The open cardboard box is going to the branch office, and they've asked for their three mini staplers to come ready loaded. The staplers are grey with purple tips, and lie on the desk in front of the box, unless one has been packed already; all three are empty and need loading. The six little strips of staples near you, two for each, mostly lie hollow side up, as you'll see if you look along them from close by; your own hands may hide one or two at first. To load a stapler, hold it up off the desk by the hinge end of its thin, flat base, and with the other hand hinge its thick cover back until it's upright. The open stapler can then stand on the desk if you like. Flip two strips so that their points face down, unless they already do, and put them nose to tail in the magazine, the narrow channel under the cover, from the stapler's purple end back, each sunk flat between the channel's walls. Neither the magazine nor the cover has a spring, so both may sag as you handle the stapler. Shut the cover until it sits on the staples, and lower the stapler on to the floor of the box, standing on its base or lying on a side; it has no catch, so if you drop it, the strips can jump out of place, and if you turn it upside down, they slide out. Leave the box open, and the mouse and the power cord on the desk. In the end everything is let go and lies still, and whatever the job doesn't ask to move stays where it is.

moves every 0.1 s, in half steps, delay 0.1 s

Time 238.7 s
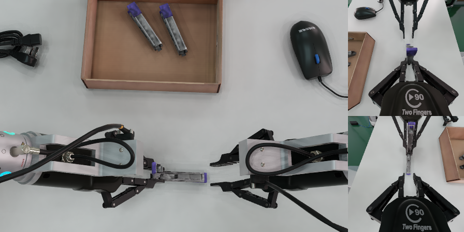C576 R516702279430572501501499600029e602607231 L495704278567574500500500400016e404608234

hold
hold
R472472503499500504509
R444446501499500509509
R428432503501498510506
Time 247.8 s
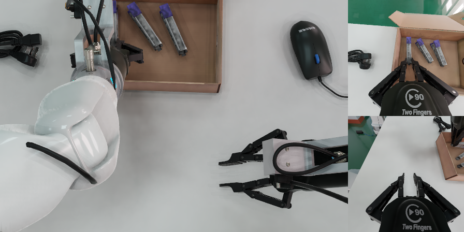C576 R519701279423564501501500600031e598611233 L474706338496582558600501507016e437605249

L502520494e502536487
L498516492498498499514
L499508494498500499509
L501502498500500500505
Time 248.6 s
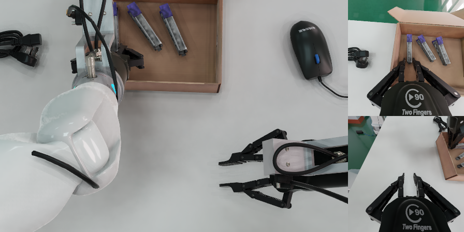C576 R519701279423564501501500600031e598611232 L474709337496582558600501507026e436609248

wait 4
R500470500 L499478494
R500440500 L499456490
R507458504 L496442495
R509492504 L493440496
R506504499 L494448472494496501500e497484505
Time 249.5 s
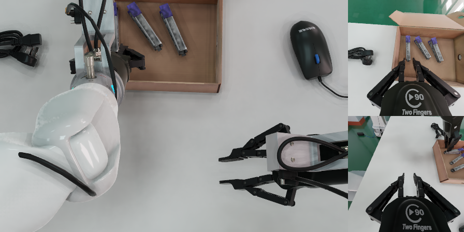C576 R519693279423563501501500600031e602607231 L474702334496582557600501506026e435606249

R502504497 L495454453491494503500e507482507
R502504497 L500462442487494506500
R501504498 L502460442487496506500
L505470470494498501500
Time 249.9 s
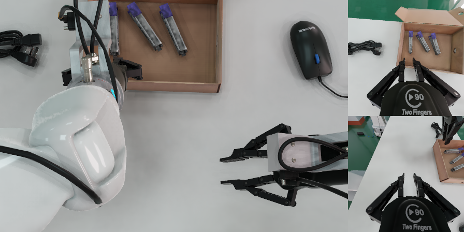C576 R519693279423564501501500600031e602607231 L473694323491586550599505510026e436602250

L503488495
L499496502
L498498503
L498498503
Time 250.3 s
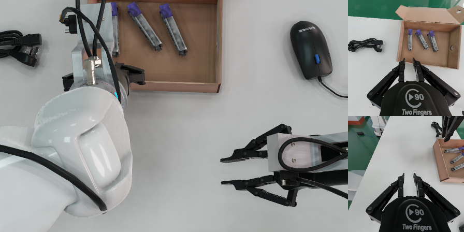C576 R519693279423564501501500600031e602607231 L474691321491587549599505510026e437599251

hold
hold
hold
hold
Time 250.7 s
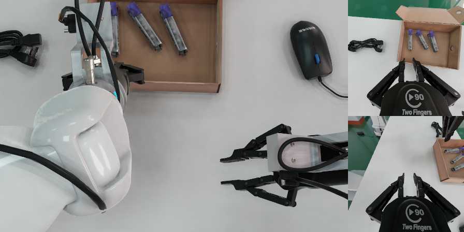C576 R519693279423564501501500600031e602607231 L474691321491587549599505510026e437599251

hold
hold
hold
hold
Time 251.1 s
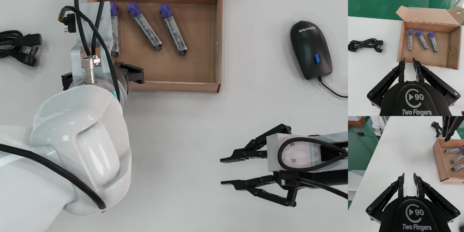C576 R519693279423564501501500600031e602607231 L474691321491587549599505510026e437599251

hold
hold
hold
hold
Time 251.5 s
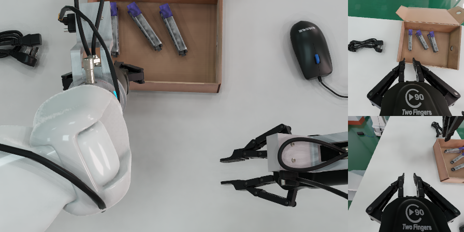C576 R519693279423564501501500600031e602607231 L474691321491587549599505510026e437599251

done
